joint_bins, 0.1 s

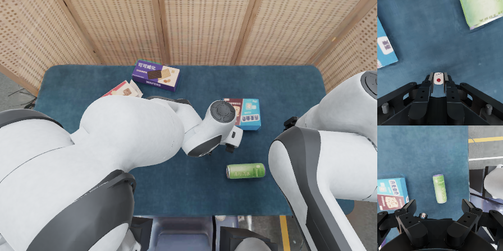R joints -1 -41 1 -154 -1 112 45, 321 -253 312, -3 -2 -100, -100 0 3, 85. L joints -19 22 -18 -134 16 155 10, 404 -71 54, 1 -1 -100, -97 26 -1, 16. Camera 166 0 866, 36 3 -93, 10 -100 0

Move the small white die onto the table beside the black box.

128 128 128 128 128 128 128 255 132 124 129 124 125 128 133 0
